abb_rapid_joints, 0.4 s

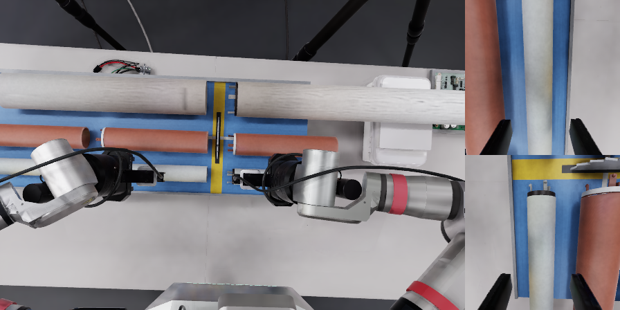R joints -79 -65 80 -127 109 -64 84, 244 -105 227, -4 18 -98, 100 1 -4, 59. L joints -51 89 -60 -128 -101 -56 -54, 239 255 226, -4 -19 -98, -100 -2 4, 59. Camera 309 23 1095, -1 -2 -100, 5 -100 2
T_ROB_R: MoveAbsJ [-78.7,-64.7,79.7,-127.5,108.8,-64.3,84.5], vmax, fine, tool0;
T_ROB_R: g_MoveTo 59.0;
T_ROB_L: MoveAbsJ [-51.2,89.3,-59.8,-127.7,-101.5,-56.3,-53.7], vmax, fine, tool0;
T_ROB_L: g_MoveTo 58.8;

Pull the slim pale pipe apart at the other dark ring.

T_ROB_R: MoveAbsJ [-79.3,-66.9,75.7,-129.1,105.1,-66.8,82.8], vmax, fine, tool0;
T_ROB_R: g_MoveTo 60.3;
T_ROB_L: MoveAbsJ [-52.9,92.6,-57.9,-128.6,-96.8,-57.4,-51.6], vmax, fine, tool0;
T_ROB_L: g_MoveTo 59.5;
